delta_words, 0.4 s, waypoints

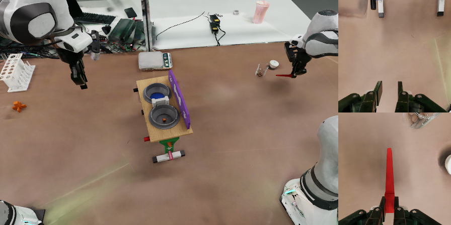R 672 796 886, 5 100 3, 6 -3 100, 16. L -308 542 565, -1 100 0, 25 0 -97, 30. Camera 857, 0 79 62, 100 0 0

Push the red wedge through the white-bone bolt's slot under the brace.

R left 162 up 4 near 70 tipnear 2 cw 6 close 15 L close 1
